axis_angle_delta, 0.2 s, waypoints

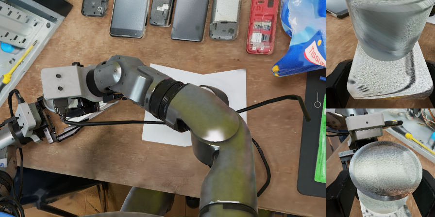R 223 198 99, -19 91 -38, 98 21 0, 54. L 212 215 18, 47 -82 -34, -87 -50 0, 67. Camera 162 -197 709, 6 31 -95, 2 -95 -31

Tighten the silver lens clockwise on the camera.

right position: 0.2 0.0 0.0; rotation: -0.01 0.04 -1.00 11.8; gripper: 3.0
left position: -0.1 -0.3 0.1; rotation: 0.00 -0.05 1.00 6.7; gripper: 5.0
